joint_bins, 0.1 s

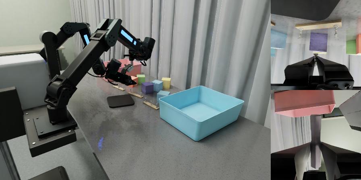R joints 19 144 114 1 -60 -22, 530 90 236, 13 96 -24, -98 15 10, 20. L joints -31 139 65 45 -20 -15, 499 16 84, 88 -14 -46, 12 99 -7, 4. Camera -80 -836 470, 52 76 -39, 82 -57 -1

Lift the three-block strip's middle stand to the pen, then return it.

128 128 128 128 128 128 0 126 133 132 125 125 127 0
